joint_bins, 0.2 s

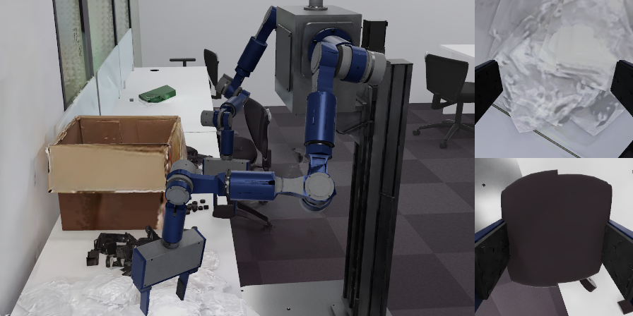R joints -64 77 21 -91 30 79 -6, 312 -100 58, 5 17 -98, 95 -32 0, 59. L joints -102 -54 104 -87 -49 80 50, 508 509 127, 15 -22 -96, -85 -53 -1, 86. Torso joints 646. Base. Camera 459 1603 867, -10 -93 -34, -99 11 0

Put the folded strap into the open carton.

129 127 128 126 129 130 129 160 128 128 128 128 128 128 128 255 128 128 128 128
